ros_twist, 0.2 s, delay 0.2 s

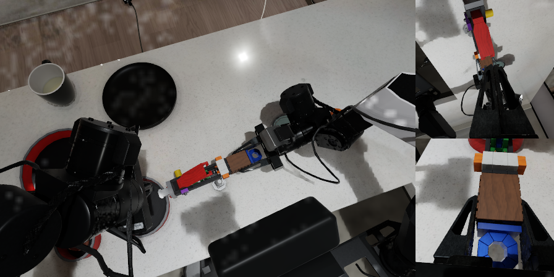R 301 -84 84, 3 94 -34, 100 -3 -1, 36. L 292 111 253, 19 -29 -94, 95 -17 25, 0. Camera 186 51 718, 29 -13 -95, -41 -91 0

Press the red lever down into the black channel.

right_twist: {linear: {x: -0.001, y: 0.000, z: -0.002}, angular: {x: 0.00, y: 0.01, z: 0.00}}
right_gripper: {position: 0.000}
left_twist: {linear: {x: -0.004, y: -0.035, z: -0.018}, angular: {x: 0.18, y: -0.27, z: -0.60}}
left_gripper: {position: 0.000}
